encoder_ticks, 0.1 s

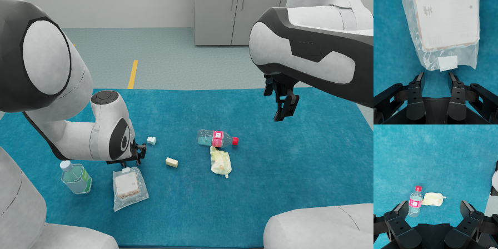R joints 1 -40 1 -153 0 114 44, 341 -237 310, 3 0 -100, -100 -4 -2, 85. L joints -9 8 1 -161 -3 170 122, 363 198 25, 0 0 -100, -12 99 -1, 40. Camera -86 9 772, 63 -2 -77, -5 -100 -1
2060,1594,2057,312,2052,3345,2554,85,1940,2137,2061,211,2019,3978,3438,40

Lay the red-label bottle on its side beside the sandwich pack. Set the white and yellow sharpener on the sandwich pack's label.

2071,1691,2098,303,2076,3447,2627,85,1944,2078,2070,250,2035,3872,3436,40
